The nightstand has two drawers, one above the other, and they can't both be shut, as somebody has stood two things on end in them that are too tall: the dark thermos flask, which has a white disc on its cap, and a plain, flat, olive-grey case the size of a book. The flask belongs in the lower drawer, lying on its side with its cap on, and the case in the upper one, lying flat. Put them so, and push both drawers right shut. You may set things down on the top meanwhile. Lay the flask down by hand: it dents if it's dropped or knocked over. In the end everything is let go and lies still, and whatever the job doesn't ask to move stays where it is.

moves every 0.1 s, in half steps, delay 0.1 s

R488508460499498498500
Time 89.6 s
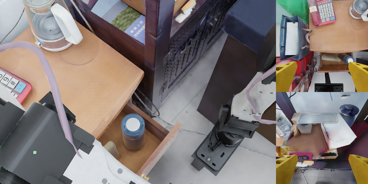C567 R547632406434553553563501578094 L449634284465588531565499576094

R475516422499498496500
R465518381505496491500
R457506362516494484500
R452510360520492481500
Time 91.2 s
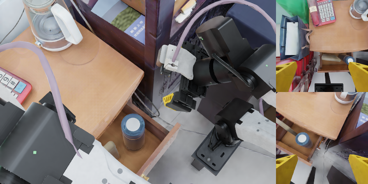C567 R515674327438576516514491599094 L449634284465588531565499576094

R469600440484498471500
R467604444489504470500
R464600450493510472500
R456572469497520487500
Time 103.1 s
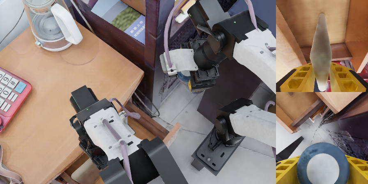C567 R532686342473596511478483596063 L473709294486598484569498428021

L533460512520506518490
L543474506522504523490
L536496499520494525490
L514504507524484532490
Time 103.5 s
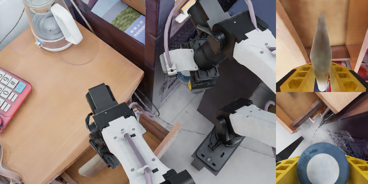C567 R532686342473596511478483596063 L480704297478597496565512425021

L490498516524478532490
L480492511519476526490
L478492502511482520490
L483494498507488515490
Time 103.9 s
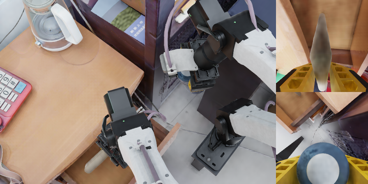C567 R532686342473596511478483596063 L480703299468595503569526433021

L489496496503494510490
L492496499502498509490
L493496501502500509490
L492496499502500509490
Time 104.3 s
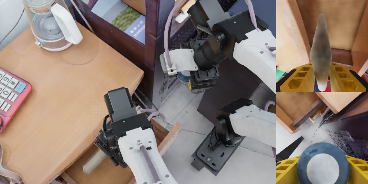C567 R532686342473596511478483596063 L478703299465594503571529435021

L493498498502500506490
L496498498
hold
hold
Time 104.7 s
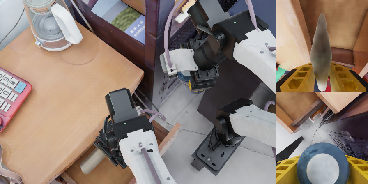C567 R532686342473596511478483596063 L478702299463593504570531436021

hold
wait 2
L511510501504502507490
L521518501509502514490
L524530504516498523490
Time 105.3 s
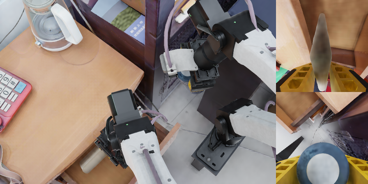C567 R532686342473596511478483596063 L479703300461592507568534435021

L516536507524490532490
L505536512525484534490
L494536508521480532490
L485532504516480529490
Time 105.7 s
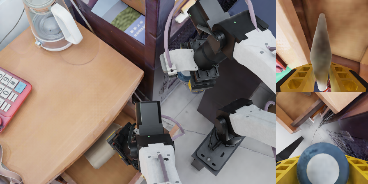C567 R532686342473596511478483596063 L483708304449583521561553441021

L484530503513484525490
L483528501509486521490
L484532500506488516490
L486524501505490512490
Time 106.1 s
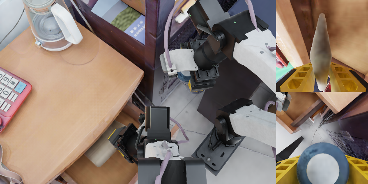C567 R532686342473596511478483596063 L482713307438574526558565451021

L489516506506494511490
L491508502504496507490
L493504495499496506490
L495504491495496504514
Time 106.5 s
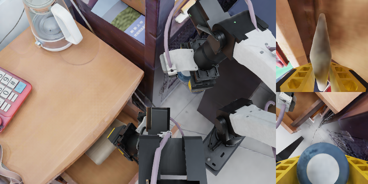C567 R532686342473596511478483596063 L481715309436572528557569455021

L495504491495496504507
L496504493
L496506493
L499504496
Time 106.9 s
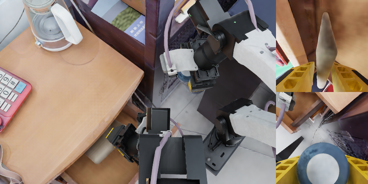C567 R532686342473596511478483596063 L481715308435571527557569455028

hold
hold
L497514505499500498500
L494530505496500495500
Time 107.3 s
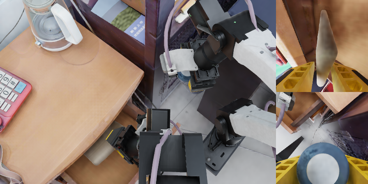C567 R532686342473596511478483596063 L480716307434571524557568454028

L491540508496500493500
L490542510494502489500
L490544510493504485500
L493546516493506482500
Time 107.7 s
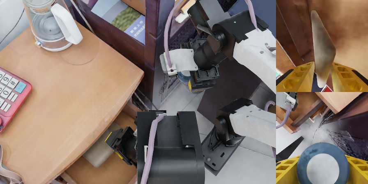C567 R532686342473596511478483596063 L479723307435573522559566453028

L497548515496508483506
L502552512495510481506
L505554506492510481511
L503550510494508484508
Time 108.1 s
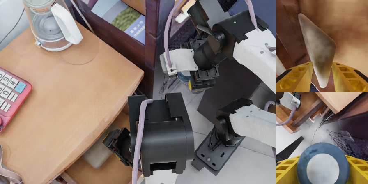C567 R532686342473596511478483596063 L478731307440578520562561450037

L503548516499508483516
L501548514499506483513
L503542513499506483529
L506534516501508486523
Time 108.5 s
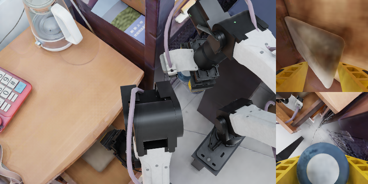C567 R532686342473596511478483596063 L477739308445581519564556448065

L506520516503506487511
L505514512501506492500
L505508509501504492500
L502508506501504492500
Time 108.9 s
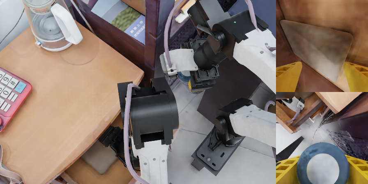C567 R532686342473596511478483596063 L478740309446582520565555448076

L504506507502504493500
L504506507502504493500
L505504506501504494500
L503502503
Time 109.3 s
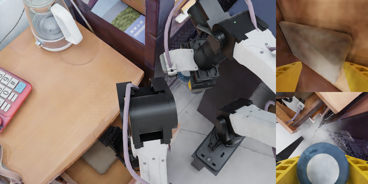C567 R532686342473596511478483596063 L478741310449583521565554447076

hold
hold
hold
hold
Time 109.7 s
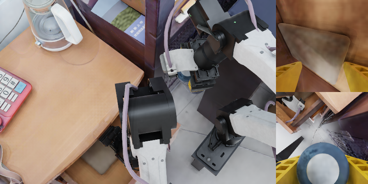C567 R532686342473596511478483596063 L478741310450584522566553446076

L496484514504498499500
L493470526509498495500
L498464525505498491500
L505464522501500486500
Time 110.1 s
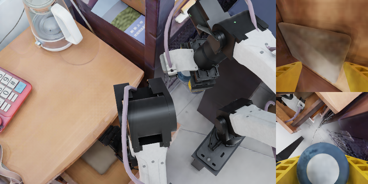C567 R532686342473596511478483596063 L478740310451585520567551447076

L513466515499502483500
L514464514499502480500
L516458516500504482500
L518452519503504482500
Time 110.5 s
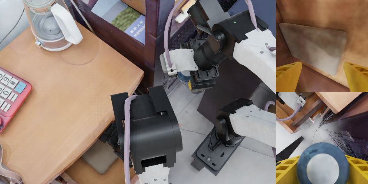C567 R532686342473596511478483596063 L480736309461591514573540444076

L518440522504504483496
L516432526506502485500
L517422527507502486495
L520418525507502486500
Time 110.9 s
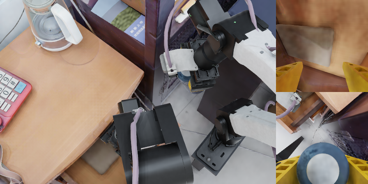C567 R532686342473596511478483596063 L484728307472596509575528441071

L531416513506504485494
L540420501503504482500
L554430484498504478492
L565438472494504477494
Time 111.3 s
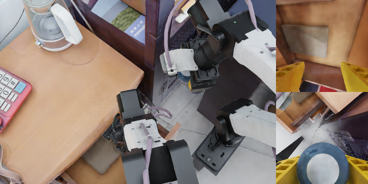C567 R532686342473596511478483596063 L489716304480598505577519439063

L570456463490504475491
L568468457488500476493
L556488461488498479495
L547498469490496482500
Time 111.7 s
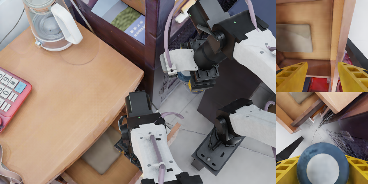C567 R532686342473596511478483596063 L499712295492600495577503436053

L537516470489496486500
L533528465485496489500
L526546463484496490500
L519556466485496491500
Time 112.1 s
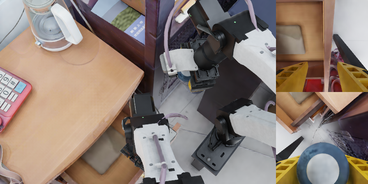C567 R532686342473596511478483596063 L502715292498599490578496438053

L509550485492496494500
L502542499499498496500
L492530509502498496500
L484522508500496497500
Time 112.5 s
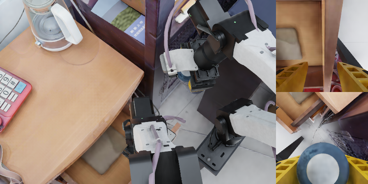C567 R532686342473596511478483596063 L502722294499600492579495439053

L470516517500498500500
L461508535503498503500
L449504552505502506500
L434500567511504514500
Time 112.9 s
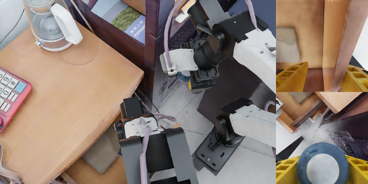C567 R532686342473596511478483596063 L499725295504599488580490441053

L432490569515506519500
L438480566517506520500
L447464562517504517493
L451448561517504514493
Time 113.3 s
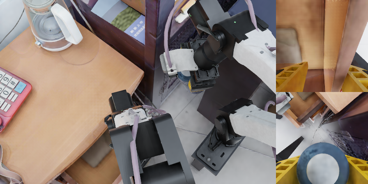C567 R532686342473596511478483596063 L494725301501600492579494439050

L464434548515504511489
L475424533515504511492
L493430516510506510491
L505444503506506508494
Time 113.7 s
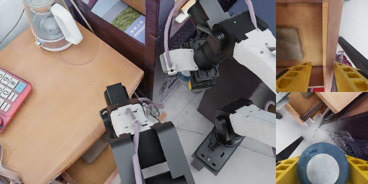C567 R532686342473596511478483596063 L492717302501600493578495438037

L524466491504510507500
L541486474499510506500
L555510460497512505500
L563530441494510505500
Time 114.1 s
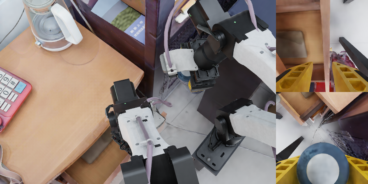C567 R532686342473596511478483596063 L497712302498600497574499433034

L558544447496506508500
L548548463503502510500
L533546480509496514500
L521544485507494515500
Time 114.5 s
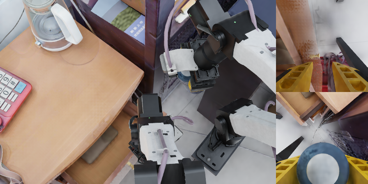C567 R532686342473596511478483596063 L507720298496600500569503428034

L507542489507490518490
L495542488507490521490
L482538491508490525486
L472536494507490528490
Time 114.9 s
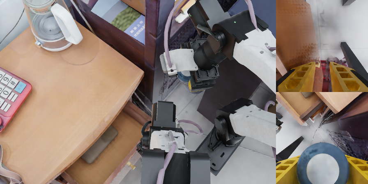C567 R532686342473596511478483596063 L509724300490599508570512430022

L456536500508488532488
L445534506508488535492
L429534517508490545490
L416534527510490554495
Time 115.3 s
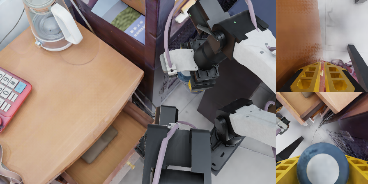C567 R532686342473596511478483596063 L505731303481597513571523434003

L401532540515488563500
L391524553519486567500
L387514570523486572500
L387506580527484574500
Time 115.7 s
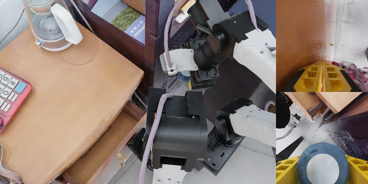C567 R532686342473596511478483596063 L493739312456587522566547441000

L397492577526484569500
L405480568523484566500
L425466551522486555500
L444458539518488544500
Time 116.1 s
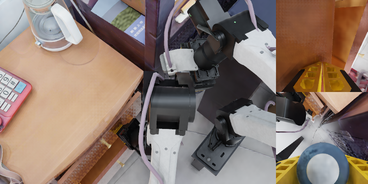C567 R532686342473596511478483596063 L482741322436571530554569451000

L450460533511490532500
L445466534509490526500
L442470537509490521500
L444470536508490519500
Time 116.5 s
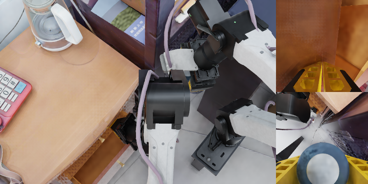C567 R532686342473596511478483596063 L476738327429563532547576455000

L458474524506492516500
L465476521507490515500
L465476521510488512500
L465476521513486513500
